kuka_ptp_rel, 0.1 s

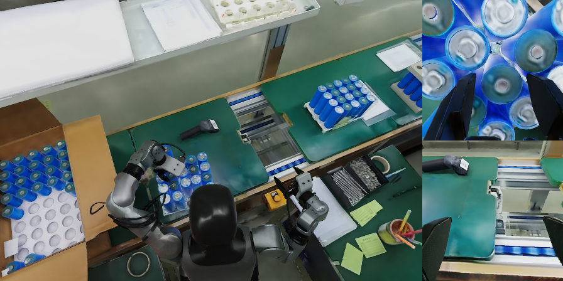R joints -8 -20 -58 -36 6 53 79, 238 -275 156, 88 38 -28, 38 -92 -3, 82. L joints -134 71 -129 9 -47 -15 -79, 264 150 155, -19 -27 -95, -84 54 1, 47. Camera -89 18 1059, 48 -2 -88, -7 -100 -1

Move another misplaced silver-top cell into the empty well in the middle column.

L: PTP_REL {A1 -3.22, A2 2.17, A3 -0.36, A4 -4.24, A5 0.44, A6 2.82, A7 -0.26}
L: GRIP(47.0)
